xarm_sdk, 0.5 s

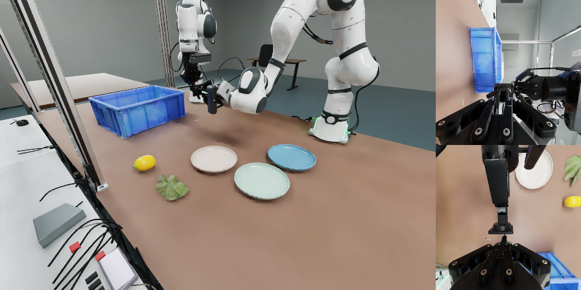R 433 -74 254, -1 -3 -100, 100 2 -1, 2. L 429 -16 248, 1 -100 0, 0 0 100, 18. Camera 1082 696 479, -64 -59 -49, -67 74 0
right.set_servo_cartesian([432.5, -74.3, 254.3, -179.6, 1.5, 91.0])
right.set_gripper_position(15)
left.set_servo_cartesian([429.5, -16.1, 248.2, 90.0, 0.1, 0.6])
left.set_gripper_position(170)

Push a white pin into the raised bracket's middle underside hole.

right.set_servo_cartesian([429.2, -90.8, 257.2, -179.7, -0.4, 89.4])
right.set_gripper_position(0)
left.set_servo_cartesian([431.0, -15.5, 247.7, 89.9, 0.0, 0.7])
left.set_gripper_position(3)
